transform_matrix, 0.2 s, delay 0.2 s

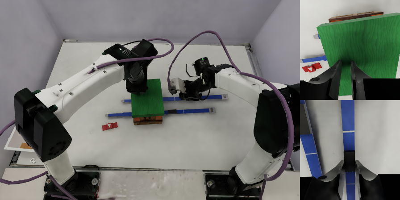R 366 -161 40, 10 45 -89, 99 6 15, 19. L 338 58 141, 36 -3 -93, -4 -100 2, 14. Camera 9 3 706, 45 1 -89, 2 -100 -1
right matrix: -0.118 0.987 0.104 0.366 0.893 0.060 0.447 -0.161 0.435 0.146 -0.888 0.040; gripper: 0.019
left matrix: 0.934 -0.038 0.356 0.338 -0.028 -0.999 -0.034 0.058 0.357 0.022 -0.934 0.141; gripper: 0.014

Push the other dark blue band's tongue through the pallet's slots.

right matrix: -0.121 0.990 0.073 0.364 0.838 0.062 0.543 -0.132 0.533 0.127 -0.837 0.035; gripper: 0.015
left matrix: 0.954 -0.037 0.296 0.328 -0.048 -0.998 0.027 0.069 0.295 -0.040 -0.955 0.115
